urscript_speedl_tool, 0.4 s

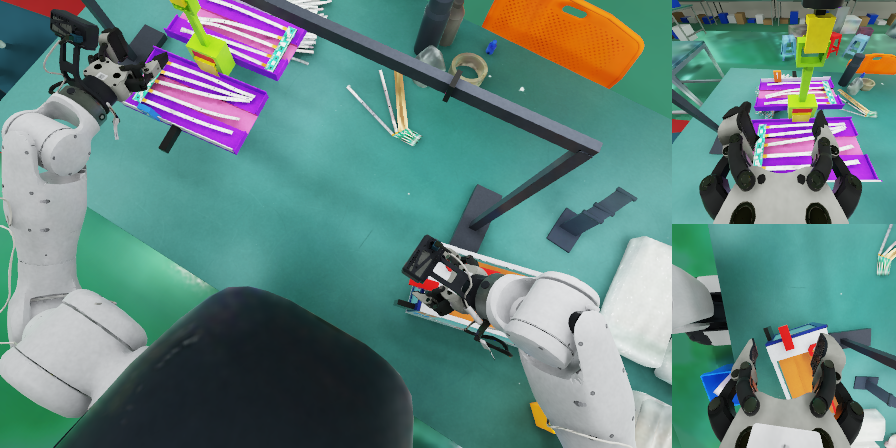R 170 710 77, -43 85 31, 58 0 81, 80. L -358 625 491, 43 20 88, 90 -1 -44, 79. Camera 982, 0 97 24, 100 0 0

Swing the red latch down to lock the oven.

halt
